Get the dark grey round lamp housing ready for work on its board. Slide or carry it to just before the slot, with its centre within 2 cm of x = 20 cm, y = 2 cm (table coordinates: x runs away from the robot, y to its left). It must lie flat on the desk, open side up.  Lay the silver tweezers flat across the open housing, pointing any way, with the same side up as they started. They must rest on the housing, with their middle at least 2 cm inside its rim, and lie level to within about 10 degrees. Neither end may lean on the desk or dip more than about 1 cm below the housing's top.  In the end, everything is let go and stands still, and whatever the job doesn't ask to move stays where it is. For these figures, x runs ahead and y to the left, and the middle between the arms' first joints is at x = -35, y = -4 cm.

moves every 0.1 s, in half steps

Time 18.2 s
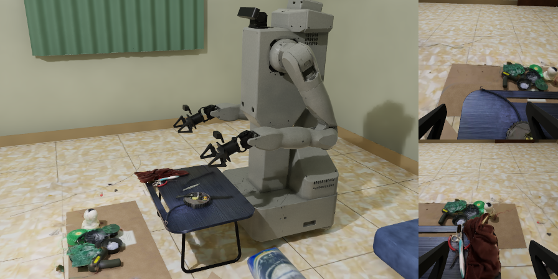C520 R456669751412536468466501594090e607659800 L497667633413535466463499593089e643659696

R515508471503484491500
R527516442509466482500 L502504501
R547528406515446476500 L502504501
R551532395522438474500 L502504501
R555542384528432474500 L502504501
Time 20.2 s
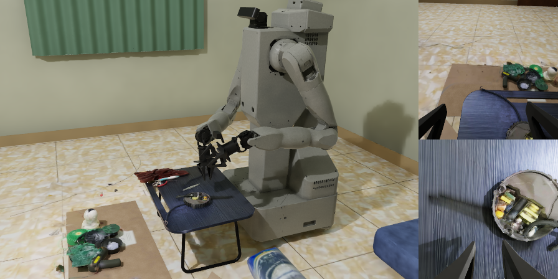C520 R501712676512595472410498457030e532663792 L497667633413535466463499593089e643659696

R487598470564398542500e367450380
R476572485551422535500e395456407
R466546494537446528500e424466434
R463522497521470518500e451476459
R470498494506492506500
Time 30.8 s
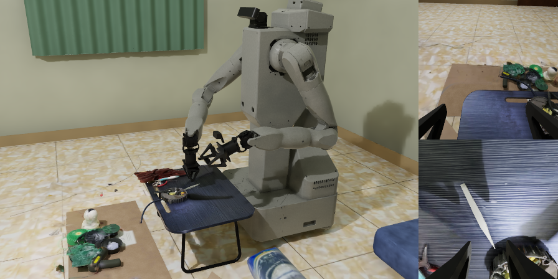C520 R479721698501600500533500406039e496641802 L497667633413535466463499593089e643659696

R500528519499444502500
R496530511499450502500
R489526507501466503500
R491520501501478503500
R492508497499490502500e476480489
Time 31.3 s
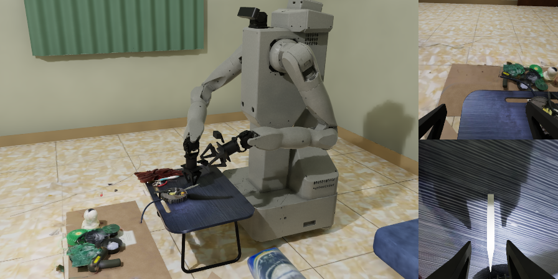C520 R479729702501600501567501425039e493638803 L497667633413535466463499593089e643659696

R496500494e477480492
R489490490
R483488488
R492492493
R496496494
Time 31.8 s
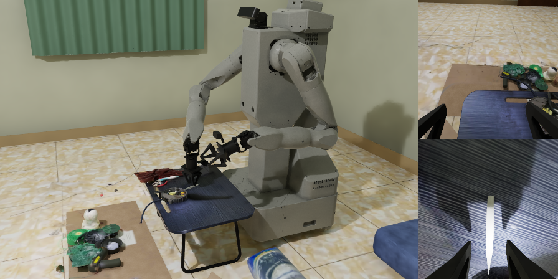C520 R479729702501600501567500426039e491636802 L497667633413535466463499593089e643659696

R498498495
R497498497
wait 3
R501504498
R502510494
R505512493
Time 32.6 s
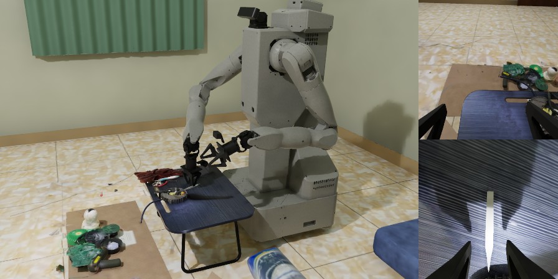C520 R479730701500600501567501426039e491636801 L497667633413535466463499593089e643659696

R506514496e491494488
R505516498501502498500e491492490
R502514501
R497510497
R501514498
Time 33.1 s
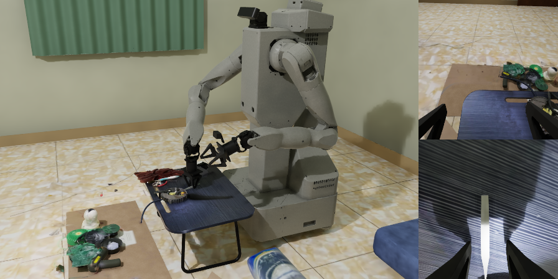C520 R479733700500600501566500425039e490636799 L497667633413535466463499593089e643659696

R502516501
R504516501
R500500500
R500500500
hold
R504504501
R504504501500500500460
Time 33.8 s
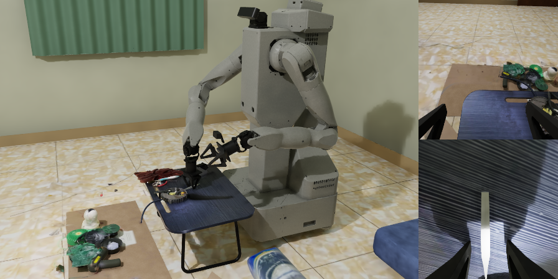C520 R479733700500600501566500425040e490636799 L497667633413535466463499593089e643659696

R504504501500500500460
R504502499499500497474
R504502499501500498492
R501502503502500501492
R502500501500500500492
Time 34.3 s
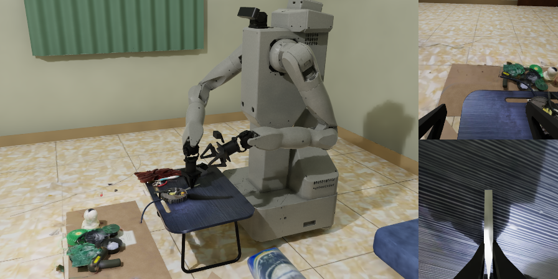C520 R478733699500600500566500425009e490636798 L497667633413535466463499593089e643659696

R501486503
R501470503
R488440479500512500492
R470420459499524502492
R447436422497538503492
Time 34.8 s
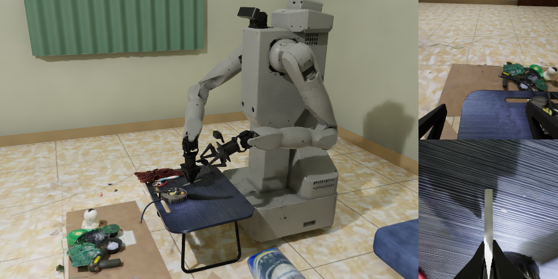C520 R476724696501600502557501418009e489635796 L497667633413535466463499593089e643659696

R443466399497544503492
R451494389500546500492
R459500390498544499492
R461502403498538499492
R461500414500532500492
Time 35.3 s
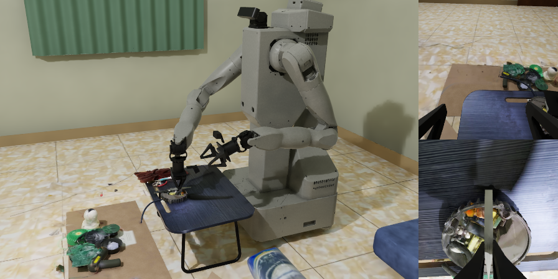C520 R464722672501600500523500403009e490637774 L497667633413535466463499593089e643659696

R475508440500520500492
R482512462500510500492
R492506482
R492502497
R493498502
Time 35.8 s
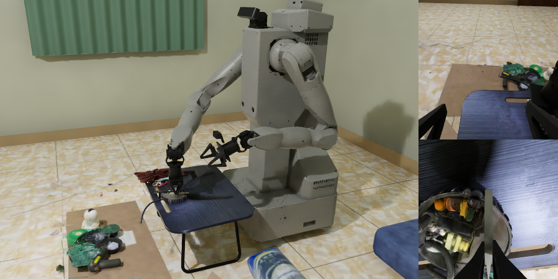C520 R462724665501600500516500401009e492637764 L497667633413535466463499593089e643659696

R494496500
R496496501
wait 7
R501506503
R503510503
R504510506
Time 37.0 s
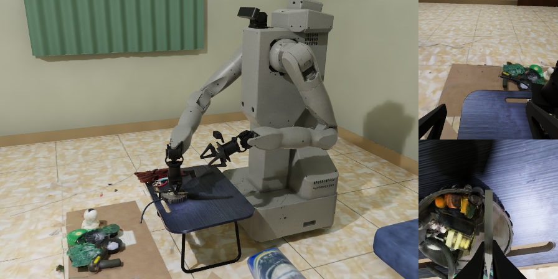C520 R461724666501600500516500401009e492637764 L497667633413535466463499593089e643659696

R502514505
R502516505
R502516505
R505516504
R504518501
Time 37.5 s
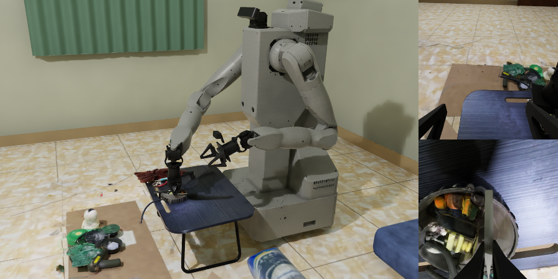C520 R460726667501600500515500401009e493638764 L497667633413535466463499593089e643659696

R504516501
R506516500
R508518496
R500500500
R500500500
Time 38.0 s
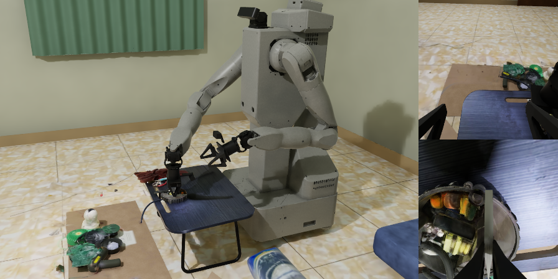C520 R459727666500600500516500401009e493638763 L497667633413535466463499593089e643659696

hold
hold
hold
R502502501500500500518
R502502501500500500518
R502502501500500500515
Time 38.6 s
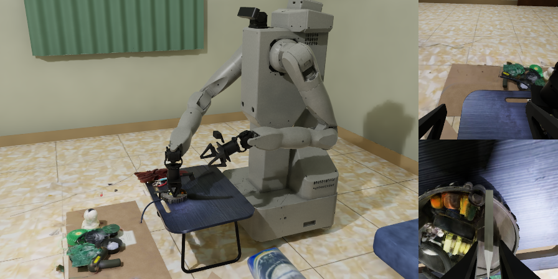C520 R459727666500600500516500401024e493638764 L497667633413535466463499593089e643659696

hold
hold
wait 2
R500484500
R499466502
R496436511500500500511
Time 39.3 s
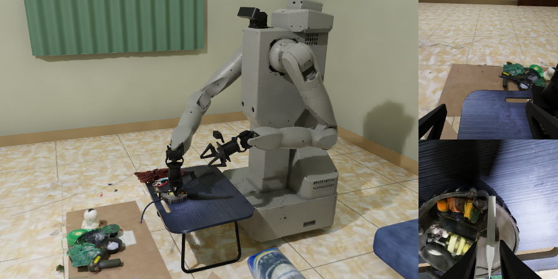C520 R462725667501600501517501401027e492637766 L497667633413535466463499593089e643659696

R490416522499502502511
R479416546499502502531
R471430568499502502525
R473444586499502502538
R476448591499502502525
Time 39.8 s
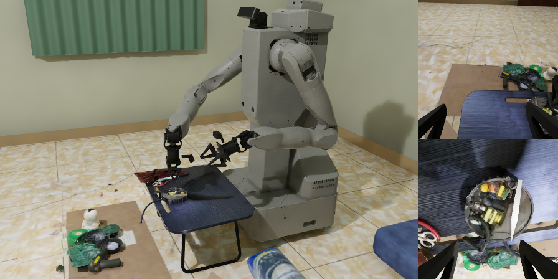C520 R458707680500600500517500401074e486633782 L497667633413535466463499593089e643659696

R482458572500502500522
R484464551500502500509
R492480523500500500505
R501488503
R500492494
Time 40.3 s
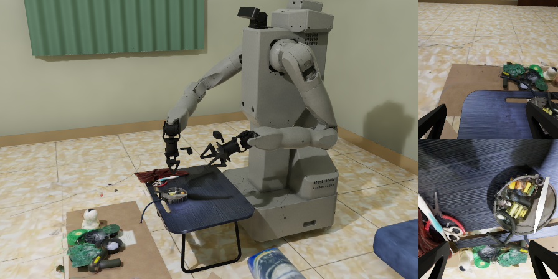C520 R456703690501600501516501401089e485631793 L497667633413535466463499593089e643659696

R500494494
R498494495
R498494495
R500494494
R499496496
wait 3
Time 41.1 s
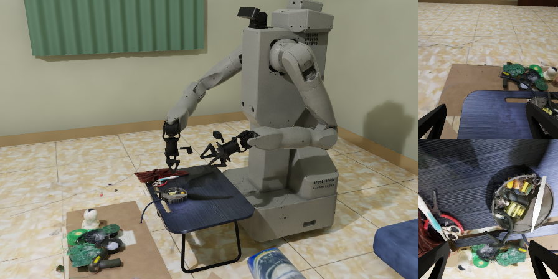C520 R456702690501600501516501401089e485631792 L497667633413535466463499593089e643659696

hold
hold
hold
hold
hold
